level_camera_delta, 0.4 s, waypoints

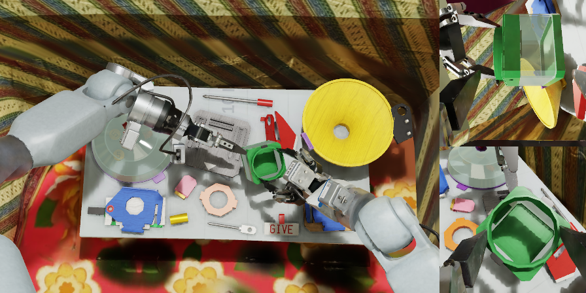R 107 1139 275, -60 61 51, 51 -20 84, 71. L 42 1152 309, 89 31 -32, -21 92 33, 87. Camera 1316, 0 96 27, 100 0 0

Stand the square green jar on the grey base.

R499499500500500500484 L475492510500500501501
